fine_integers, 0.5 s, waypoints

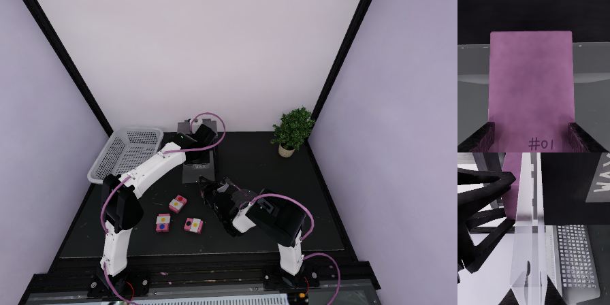R 341 25 150, 86 51 0, 0 0 -100, 8. L 431 41 176, 53 3 -85, 5 -100 -1, 40. Camera -113 -54 847, 65 -4 -76, -4 -100 2
34109,2458,14955,-14132,8083,-8105,781,43125,4142,17625,-30022,-650,-8530,3971

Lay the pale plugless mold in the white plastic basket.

34247,2286,14841,-14150,8179,-8051,0,39725,9415,21763,-30020,-537,-8521,2856
